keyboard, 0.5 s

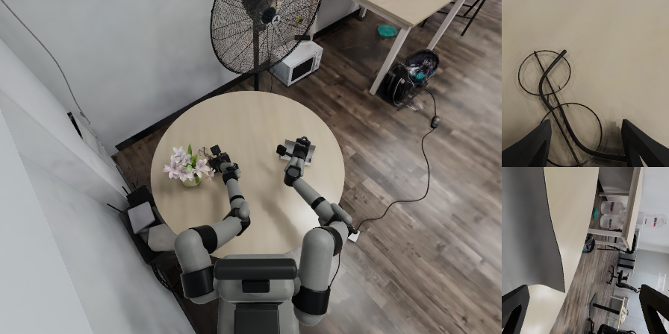R 229 1081 720, 31 40 86, 14 -92 37, 89. L -216 1187 725, -43 48 77, 87 0 49, 56. Camera 1201, -2 87 49, 100 2 0

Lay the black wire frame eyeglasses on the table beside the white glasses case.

L> d1 r1 w1 x17
